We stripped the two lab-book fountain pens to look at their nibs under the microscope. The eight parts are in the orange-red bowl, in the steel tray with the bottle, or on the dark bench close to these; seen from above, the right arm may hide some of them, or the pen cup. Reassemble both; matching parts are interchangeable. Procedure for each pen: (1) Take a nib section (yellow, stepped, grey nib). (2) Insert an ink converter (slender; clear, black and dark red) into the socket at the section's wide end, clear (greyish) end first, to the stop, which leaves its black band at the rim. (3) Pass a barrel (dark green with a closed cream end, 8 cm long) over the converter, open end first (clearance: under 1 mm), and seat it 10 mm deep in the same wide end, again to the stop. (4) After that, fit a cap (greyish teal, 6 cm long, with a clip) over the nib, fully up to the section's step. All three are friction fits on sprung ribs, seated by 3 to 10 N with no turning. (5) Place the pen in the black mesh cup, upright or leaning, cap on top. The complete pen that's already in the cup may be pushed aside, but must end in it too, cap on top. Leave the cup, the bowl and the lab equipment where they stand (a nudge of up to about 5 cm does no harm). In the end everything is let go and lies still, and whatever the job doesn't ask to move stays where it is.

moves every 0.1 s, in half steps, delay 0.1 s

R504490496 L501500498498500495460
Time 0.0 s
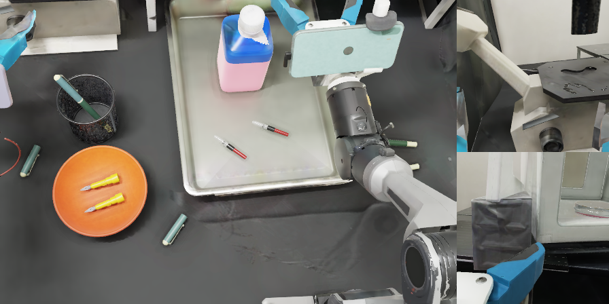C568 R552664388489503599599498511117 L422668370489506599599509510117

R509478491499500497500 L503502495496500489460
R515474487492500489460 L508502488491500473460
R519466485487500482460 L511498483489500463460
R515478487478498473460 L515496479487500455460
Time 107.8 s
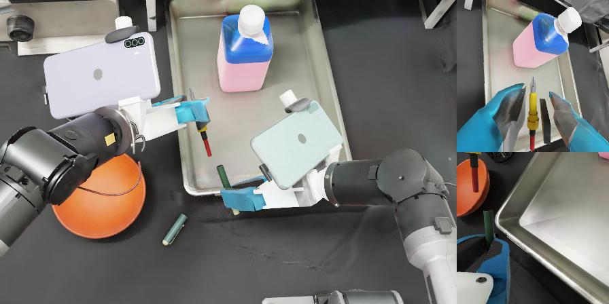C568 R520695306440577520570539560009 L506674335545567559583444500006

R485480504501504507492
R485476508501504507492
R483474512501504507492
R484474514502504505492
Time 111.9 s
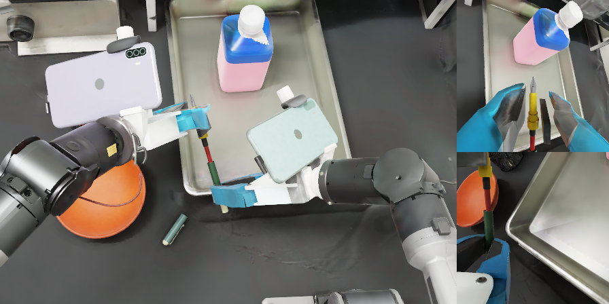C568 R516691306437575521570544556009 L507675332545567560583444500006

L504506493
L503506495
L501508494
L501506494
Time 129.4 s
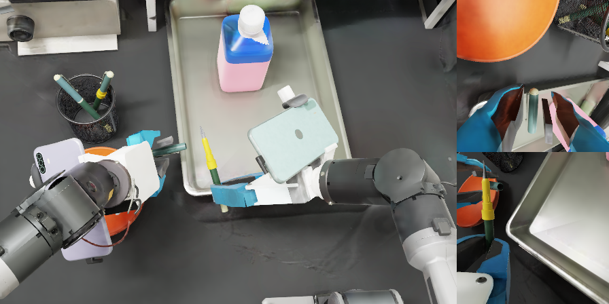C568 R516691307436574521570544556009 L493694324513582555470450581010

L496444534532536521490
L497444532531536522490
L498444530530536521490
L499444529529536523490
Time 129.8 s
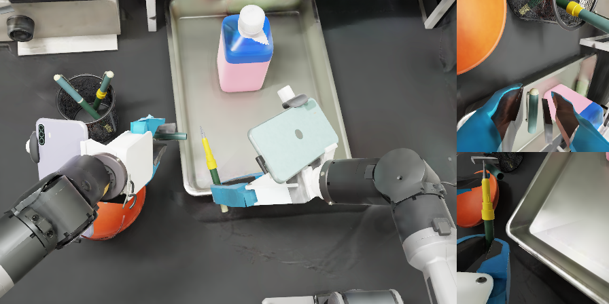C568 R516691307436574521570544556009 L492690330516575564495436577010

L498444526529534523490
L499444524529534523490
L499444524528534525490
L499444524528534525490
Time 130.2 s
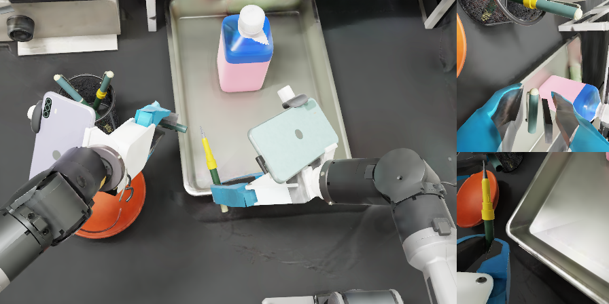C568 R516691307436574521570544556009 L492686334519570569520428567010

L498444521527534527490
L500442522527534527490
L500440522527534527490
L504436524527534527490
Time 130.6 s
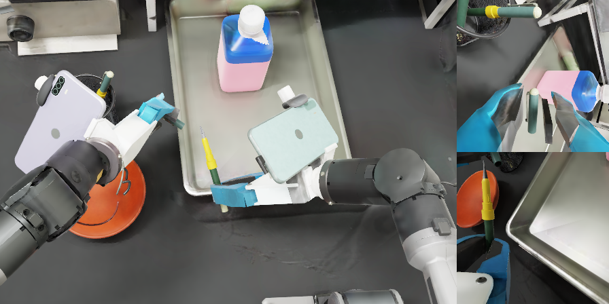C568 R516691307436574521570544556009 L492683337522565572545427552010

L504438524524534528490
L507440521522534527490
L511446519518536527490
L514450516516536526490
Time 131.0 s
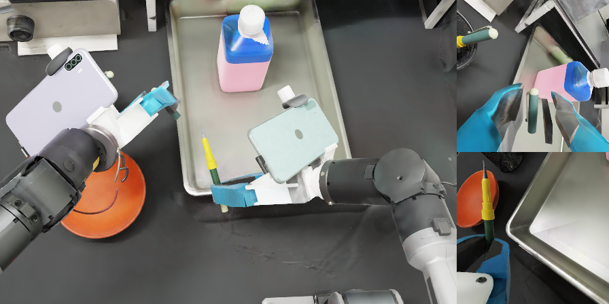C568 R516691307436574521570544556009 L492678341526562574567433532010

L523452512511538523490
L530452506507538521490
L540458495502538514490
L543466486498534508490
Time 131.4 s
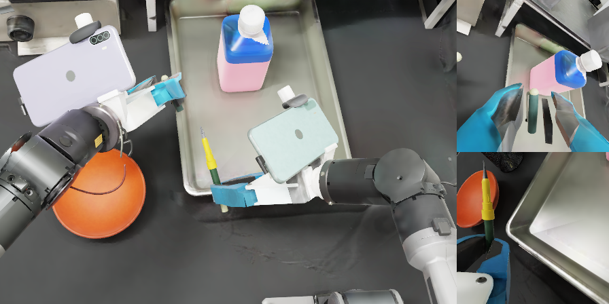C568 R516691307436574521570544556009 L496674344533562571581443512010

L538472481496528503490
L532476476497520501490
L525478477498514499490
L521480477499508497490
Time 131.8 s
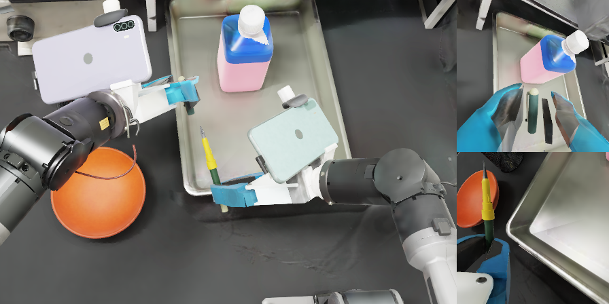C568 R516691307436574521570544556009 L502673342540565564585447501010

L518480478498506495490
L520480479498506495490
L520484474500506496490
L516488472
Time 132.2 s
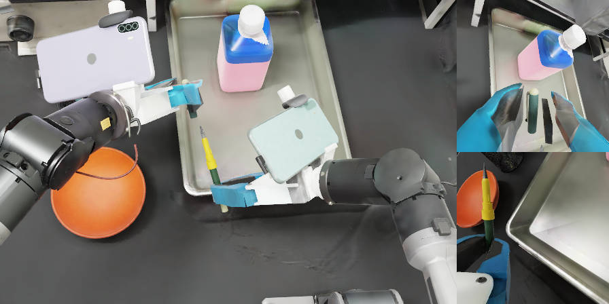C568 R516691307436574521570544556009 L503673341542566563585447499010

L513486473
L511478483
L508468488503500495490
L507466490503500495490
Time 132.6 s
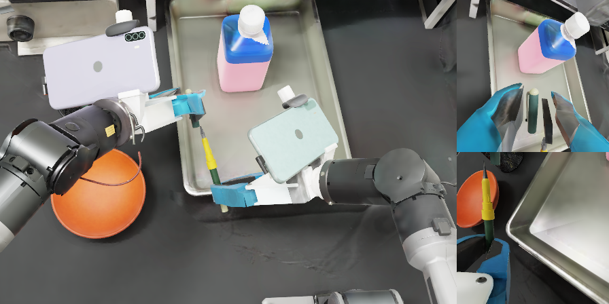C568 R516691307436574521570544556009 L504676339543567560585448498010

L507466490503500495490
L507466490504500493490
L506470492503500495490
L503480495
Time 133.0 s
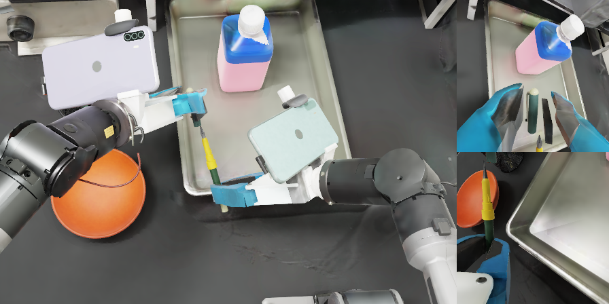C568 R516691307436574521570544556009 L505674338544566561584446497010

L502492496
L500500496
hold
hold
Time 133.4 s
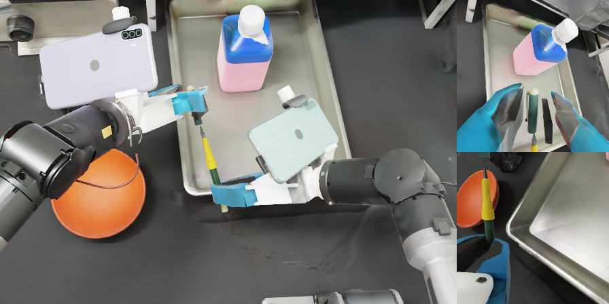C568 R516691307436574521570544556009 L505672338544565562584446497010

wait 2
L501502498497494496490
L500500496496490491490
L501504494495492493490
L499508493
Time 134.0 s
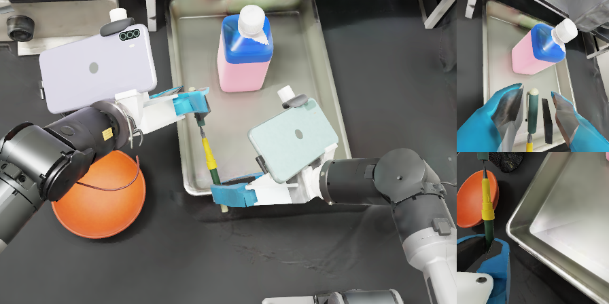C568 R516691307436574521570544556009 L506671337545565562582443501010

L502512492
L503512490
L503508495
hold
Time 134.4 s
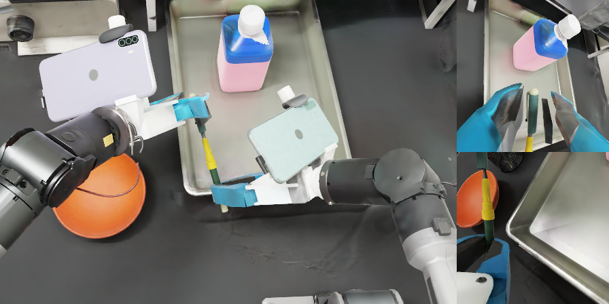C568 R516691307436574521570544556009 L506673335544566561581442503010

hold
L500500504
L500500504
hold
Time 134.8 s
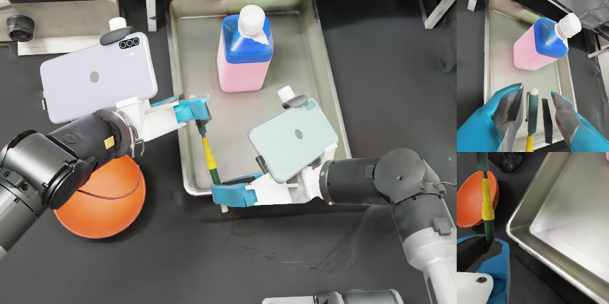C568 R516691307436574521570544556009 L506673335544566561582442503010

hold
hold
hold
hold
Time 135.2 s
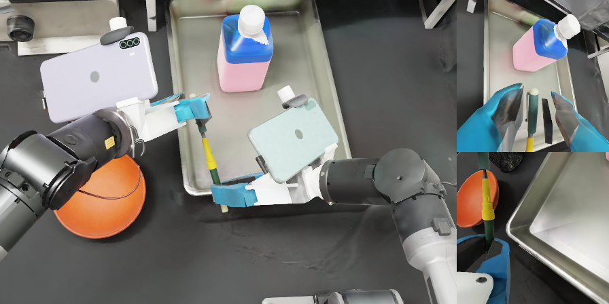C568 R516691307436574521570544556009 L506673335544565562582442502010

hold
L498504499
L496504498
L500506496
L502506492
L505508489
L505508489
